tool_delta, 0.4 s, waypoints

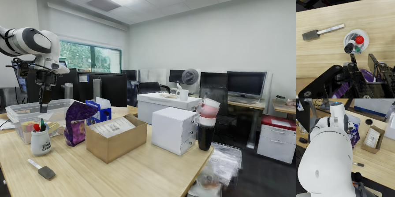R -446 182 598, 4 95 -32, -69 25 68, 27. Camera 360, 1 19 98, 100 -3 0

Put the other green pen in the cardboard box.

R500502543499502499499
